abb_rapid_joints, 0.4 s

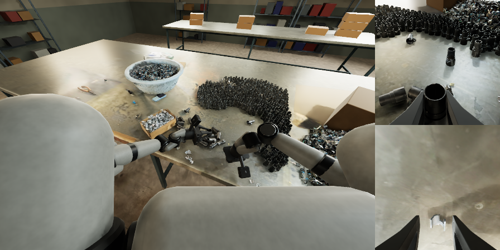R joints -7 53 -28 -122 -77 -59 -64, 397 -156 20, 16 2 -99, -14 99 0, 31. L joints -30 29 -62 -71 38 -27 -35, 510 -52 100, 24 -96 -15, -97 -25 1, 19. Torso joints 702. Base. Camera 61 61 610, 70 0 -71, 0 -100 0
T_ROB_R: MoveAbsJ [-6.6,53.2,-27.9,-122.4,-76.9,-58.9,-64.0], vmax, fine, tool0;
T_ROB_R: g_MoveTo 31.3;
T_ROB_L: MoveAbsJ [-30.0,29.0,-61.9,-71.4,37.7,-26.5,-34.7], vmax, fine, tool0;
T_ROB_L: g_MoveTo 19.0;
Set_torso [702.2];
Set_base [0.0,0.0,0.0];

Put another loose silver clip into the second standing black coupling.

T_ROB_R: MoveAbsJ [-6.1,52.2,-27.9,-121.6,-78.6,-59.2,-63.1], vmax, fine, tool0;
T_ROB_R: g_MoveTo 32.6;
T_ROB_L: g_MoveTo 0.0;
